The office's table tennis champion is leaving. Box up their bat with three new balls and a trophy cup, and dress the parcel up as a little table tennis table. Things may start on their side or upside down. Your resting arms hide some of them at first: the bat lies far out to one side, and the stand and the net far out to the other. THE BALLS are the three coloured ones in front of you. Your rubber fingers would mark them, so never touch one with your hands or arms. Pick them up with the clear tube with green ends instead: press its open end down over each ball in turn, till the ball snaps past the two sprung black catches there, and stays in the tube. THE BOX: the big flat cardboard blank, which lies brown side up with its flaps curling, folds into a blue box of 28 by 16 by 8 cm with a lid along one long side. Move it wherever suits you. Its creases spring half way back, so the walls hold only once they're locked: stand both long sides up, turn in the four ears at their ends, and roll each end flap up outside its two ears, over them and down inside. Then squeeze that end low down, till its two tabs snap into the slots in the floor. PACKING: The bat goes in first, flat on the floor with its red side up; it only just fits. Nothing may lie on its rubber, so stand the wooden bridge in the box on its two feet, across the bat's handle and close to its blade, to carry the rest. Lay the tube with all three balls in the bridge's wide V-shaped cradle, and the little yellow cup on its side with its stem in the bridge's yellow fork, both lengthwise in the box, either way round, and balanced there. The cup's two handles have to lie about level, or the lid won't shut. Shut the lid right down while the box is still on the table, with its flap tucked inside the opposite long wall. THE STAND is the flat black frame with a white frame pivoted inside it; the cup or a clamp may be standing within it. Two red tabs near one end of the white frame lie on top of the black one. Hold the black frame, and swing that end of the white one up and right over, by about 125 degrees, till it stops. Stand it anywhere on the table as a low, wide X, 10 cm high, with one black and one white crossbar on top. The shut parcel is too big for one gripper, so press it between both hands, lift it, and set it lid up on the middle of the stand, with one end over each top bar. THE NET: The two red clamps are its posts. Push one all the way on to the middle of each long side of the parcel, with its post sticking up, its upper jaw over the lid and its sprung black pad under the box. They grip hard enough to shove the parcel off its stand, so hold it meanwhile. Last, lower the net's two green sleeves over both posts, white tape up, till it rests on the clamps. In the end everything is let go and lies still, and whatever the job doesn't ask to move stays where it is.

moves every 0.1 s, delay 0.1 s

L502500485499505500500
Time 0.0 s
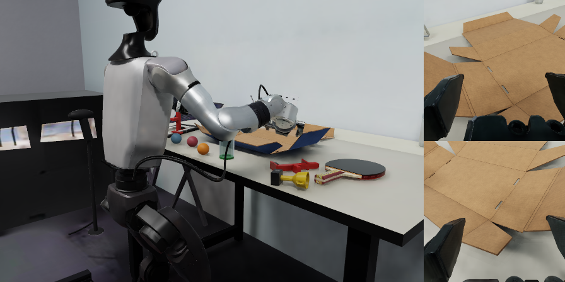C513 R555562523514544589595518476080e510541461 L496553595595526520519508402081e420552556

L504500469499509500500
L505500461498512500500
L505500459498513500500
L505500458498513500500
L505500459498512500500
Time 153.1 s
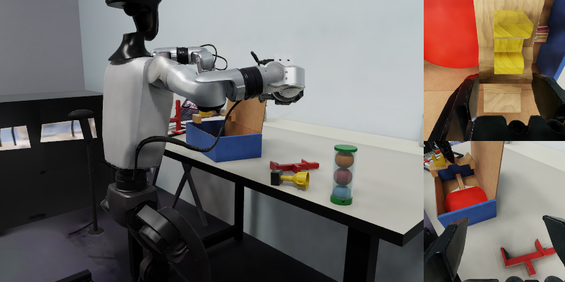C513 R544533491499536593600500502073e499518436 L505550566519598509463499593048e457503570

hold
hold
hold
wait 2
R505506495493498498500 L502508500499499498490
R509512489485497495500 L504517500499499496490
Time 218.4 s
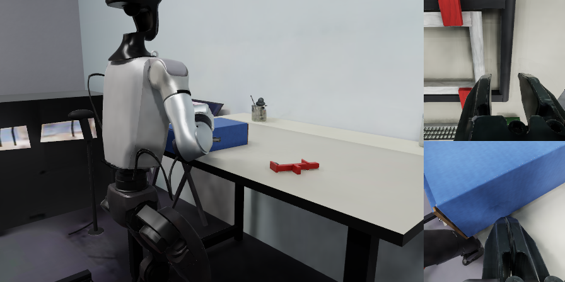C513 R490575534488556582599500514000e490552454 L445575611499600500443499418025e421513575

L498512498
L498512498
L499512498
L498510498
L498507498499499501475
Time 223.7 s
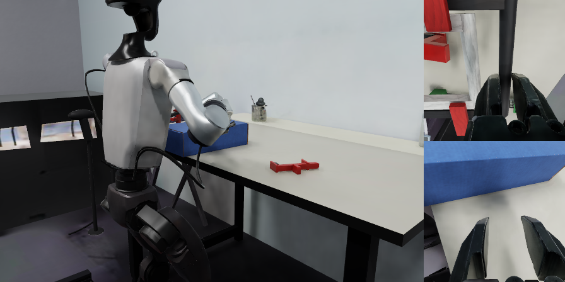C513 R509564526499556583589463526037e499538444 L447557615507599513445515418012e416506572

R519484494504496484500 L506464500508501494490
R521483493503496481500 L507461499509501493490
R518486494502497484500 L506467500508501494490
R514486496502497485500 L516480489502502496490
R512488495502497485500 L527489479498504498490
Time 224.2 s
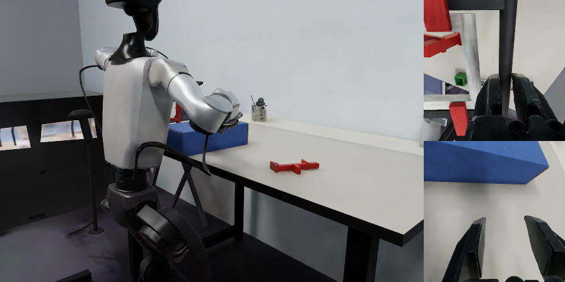C513 R515557523505552585577443530038e499530439 L450546613514597520445524420012e413502570

R512488494502497484500 L532489475497504497490
R511487495502497483500 L533491473496505498490
R510487495503497483500e498485493 L533492472495504498490
R509487495502497483500e498485493 L535493471495505498490
R507489497502497488500 L524493480497503498490
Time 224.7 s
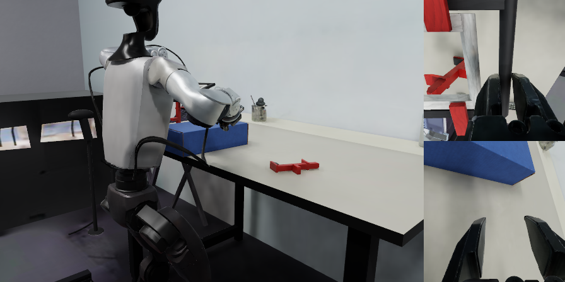C513 R517553521510549587562429533038e498526437 L463545601515598511440518422012e417503572

R508488498502498487500 L524493479497503497490
R508489496502497486500 L527492477497503497490
R508488495502497484500 L534492471495505497490
R507490497502498487500 L524493479497504498490
R508490496501498487500 L522493479497503498490
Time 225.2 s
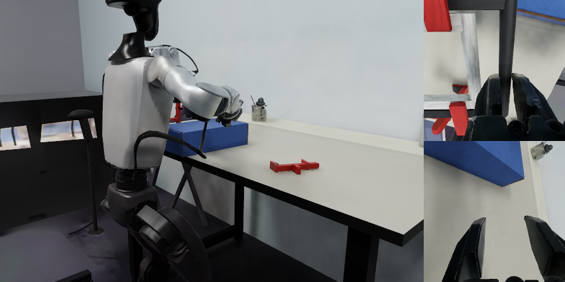C513 R518549520514545588548419534038e496523435 L472545592515599504437513423012e424503574

R508490495501498486500 L525492475496503497490
R508488495502497484500 L532492469495505497490
R508490497502498487500 L522492478497503497490
R508490496501498487500 L521492478497503498490
R508490495501498486500 L523491474497503497490
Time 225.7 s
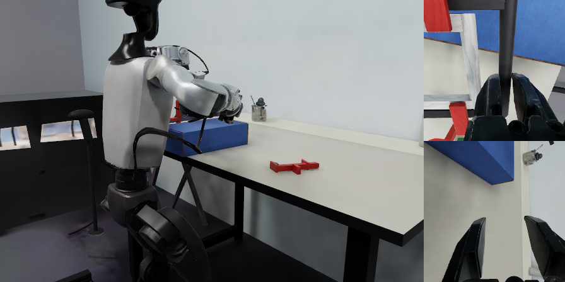C513 R519545519516541590531412534038e494522433 L482545581515599496434507425012e433503575

R509488494502497484500 L529491466495505497490
R508490496502498488500 L520492477497503497490e516491498
R508491495501498488500 L520492477497503497490e516491497
R508490494501498487500 L520494474496503498490
R508489493502498485500 L524496465494504498490
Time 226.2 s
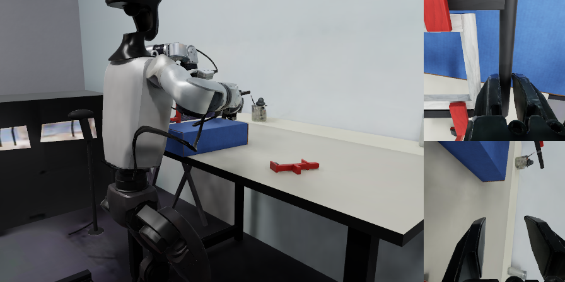C513 R520542517517536591516407534038e492521432 L490545570515598489430503428012e441503575

R507491495502499488500 L518492476497503497490
R507492495501499488500 L519490475497503496490
R508491495501498487500 L520490472497503496490
R509489493501498485500 L524491463495505496490
R508492495501499488500 L518490475497503496490
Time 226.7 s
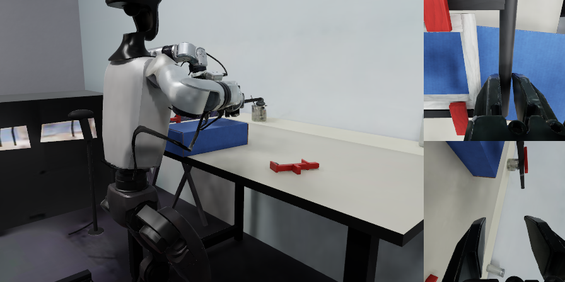C513 R521538516519531593497405532038e490521431 L497546557514597481427498432012e451504572

R507493495501499490500 L518490474496503497490
R507493495501499490500 L520490471496503497490
R507492494501499489500 L523490465495504496490
R507494495500500491500 L518490475497502496490
R507496496500501495500 L515490479497502496490
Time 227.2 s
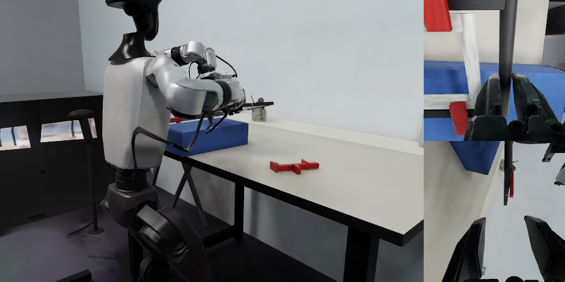C513 R522535515518527595483406530038e489521431 L504546544513596474424493435012e460506568

R506498497 L514490481497503497490
R506499497 L513490480497503496490
R506499498 L512490484498503496490
R505499498 L510491486498502496490e506491493
R504499498 L508492489499502497490e505490494
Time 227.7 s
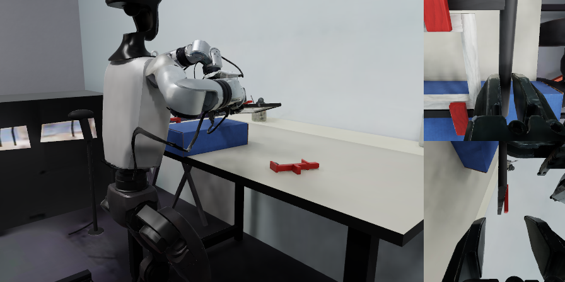C513 R522534514519527594482406530038e489521431 L508546537514594470423492437012e465506564

R503499498 L507492489499503498490
R502500499 L507493490499503498490
L507492490499503497490
L506492490499502497490
L506492492499502497490
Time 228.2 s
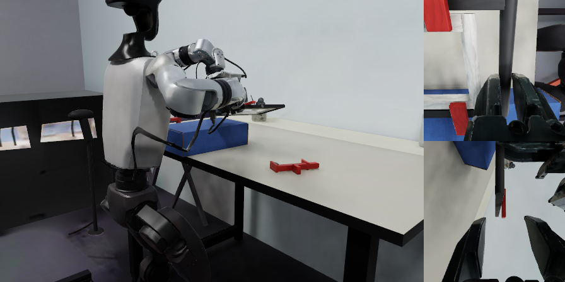C513 R523534514520527594481407530038e489521431 L510546534513594469422490438012e467506562

L504491494500502497490
L503491497500502497490
L503491496500502497490
L503491497500502497490
L503491497500502497490
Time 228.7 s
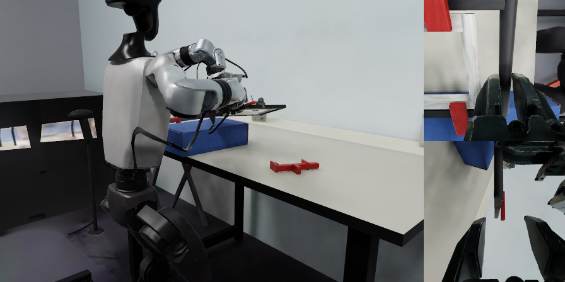C513 R523534514520527594482407530038e489521431 L510546534514594468422490438012e467506562

L502493497
L501495498
L501497499
hold
hold
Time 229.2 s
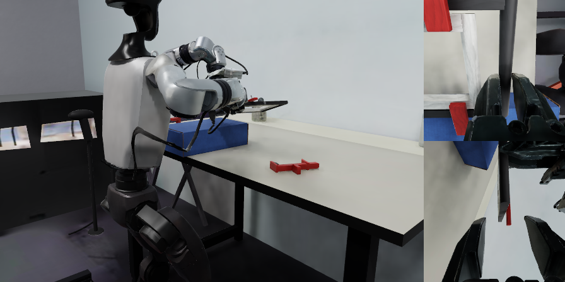C513 R523534514520527594482407530038e489521431 L511544533516593468421492439012e467505561

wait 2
R501502509
R502504517499499501500
R501505515
R500507512498499502500
R500506512
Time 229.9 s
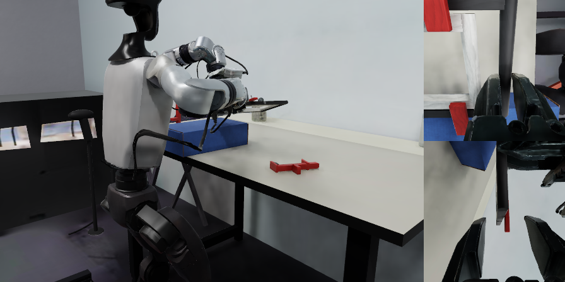C513 R524535519519526594481406530038e494522433 L511544533516593468421492439012e467505561

R500505513
R500506510
R499506508498499501488
R499505508498499501488
R499505507498499501493
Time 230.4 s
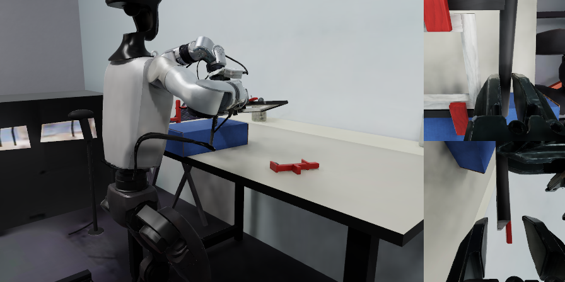C513 R524536524518527595482406530027e498522436 L511544533516593468421492439012e467505561

R501505507
R501504506
R500503504498500500473
R500503501498500500473
R500501500499500500486
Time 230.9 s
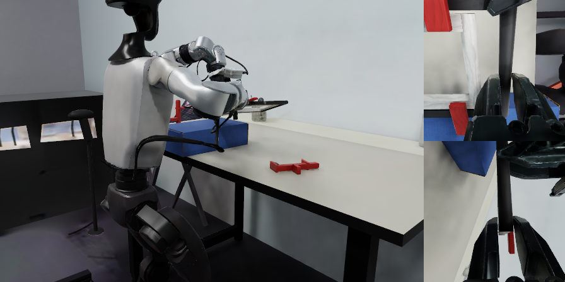C513 R525537526518528594484406531012e501523438 L511544533516593468421492439012e467505561

R499500500499499500489
R499501500499499499489
R500501500499499499489
hold
hold
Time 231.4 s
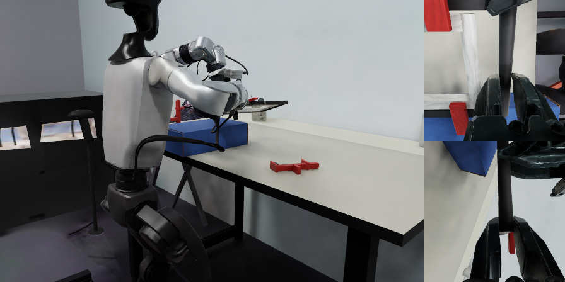C513 R525537526518528594483406531012e501523438 L511544533516593468421492439012e467505561

hold
hold
L500500500500500500514
L500501500500500500513
L500500500500500500510
R500496501 L499501500
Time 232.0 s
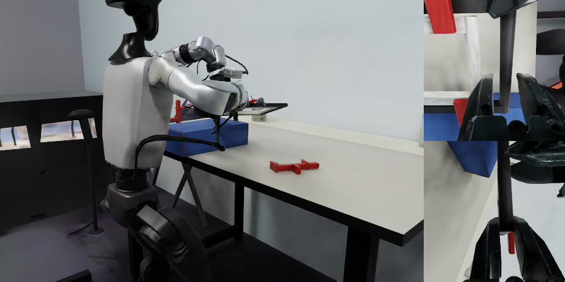C513 R524538526517530594483407533012e501523438 L511544533516593468421493439023e467504561

R500496501
R500497501
R500497501 L497487506
R500498501 L494473510
R500498500 L494473510
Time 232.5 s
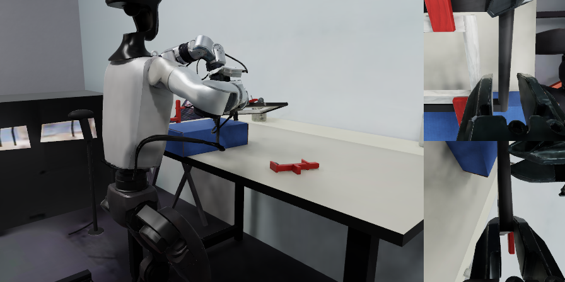C513 R525538526517529594483407532012e501523438 L510538535517593469421494439023e465504563

R500499500 L493486509496497496500
L492496510492494490500
R499501496500500502490 L491499511489492485491
R498501492500501505490 L491500508489492482491
R497501485501501509490 L491500507489492481490
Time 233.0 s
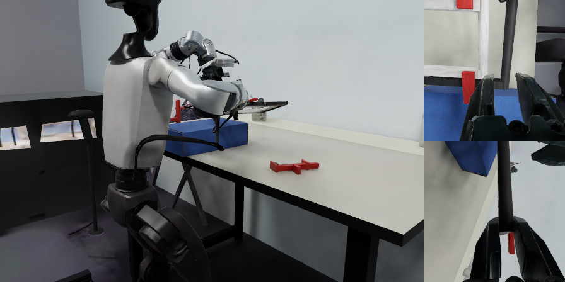C513 R524539524517530594486406532012e498522436 L507538540535584459428496431014e455509570

R496499482503501511490 L491499507489491480494e464532517
R496498479503500512490 L492498505489491479494e461530513
R497497479504501512490 L492498501488492479500
R497497479504501513490 L493499494488494479493
R496497479504501513490 L494497495489492479500
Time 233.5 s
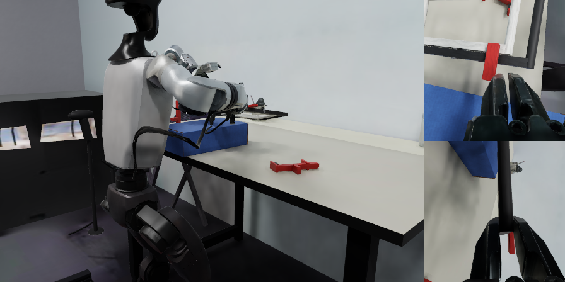C513 R523540515515530594502405530012e492520432 L503541543559566454438501422000e441524574

R496498478503501513490 L495498492489492479500
R496498478503501514490 L494498491489491479500
R496498477503501514490 L495499488490491478500
R496499478503501514490 L495499486491491478500
R498498485503500510490 L498497489495495484500
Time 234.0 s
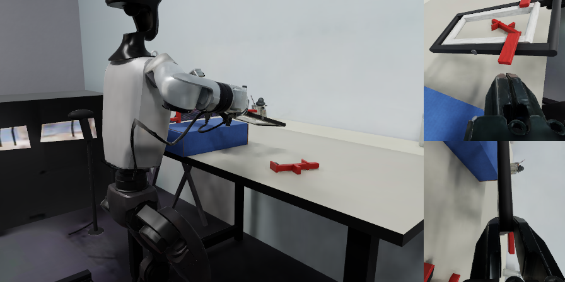C513 R521541506511530595520406527012e486518429 L500544539581538454451500413000e425540568

R498498489503500507490 L497497489495495486500
R499499491502501506490 L496500488494495488500
R498499492502501506490 L494504485493496489500
R499499494501501505490 L497501489497498492500
R500499497501501503490 L497501489497499493500
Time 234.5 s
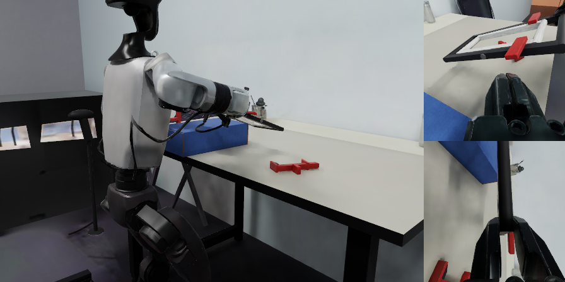C513 R520540502508528595525407526012e484517429 L499544536590520461460502409000e416548559

R500499498 L495503488496499494500e487503489
L494504486494499493500e484503486
L494504486494499493500
L495503487494498492500
L496502489496499495500
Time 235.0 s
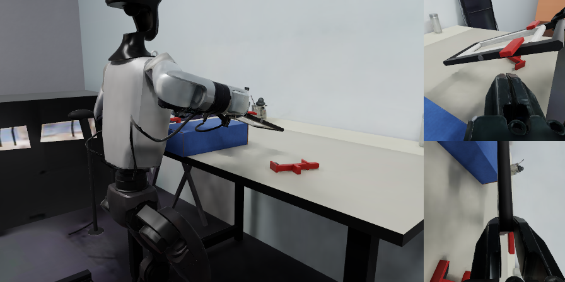C513 R520540502509528595527407525012e484517429 L498546534593509464464500407000e412550554

L496500490497501497500
L496500491
L496501492498502500500
L497501492
L497501492498502501500
